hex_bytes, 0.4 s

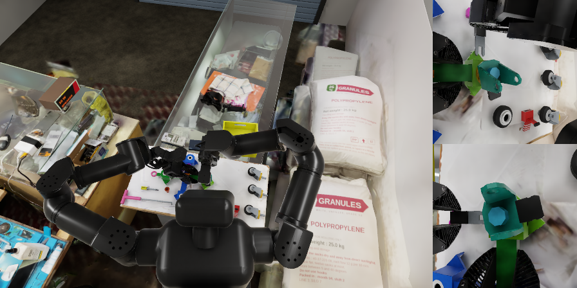R -3 1055 581, 3 96 26, -99 0 13, 18. L -65 1055 504, 70 71 -9, -13 0 -99, 24. Camera 1091, 2 84 55, 100 -3 0

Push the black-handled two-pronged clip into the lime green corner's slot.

85B8037DF80F7E8817FFF800800800800800800FFF
